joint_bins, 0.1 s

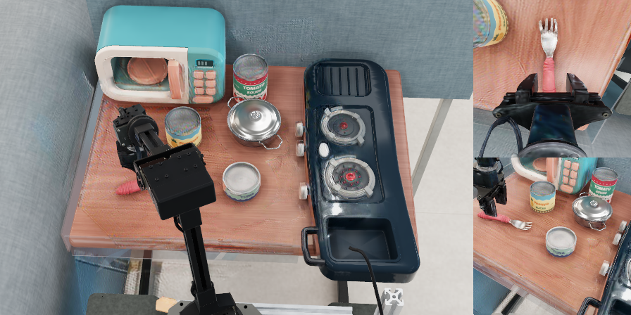R joints 29 12 22 -1 54 -78, 275 147 52, 1 -2 -100, -96 -29 0, 40. Camera -374 -77 1102, 55 6 -83, 11 -99 0

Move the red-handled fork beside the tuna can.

128 128 128 128 128 128 198
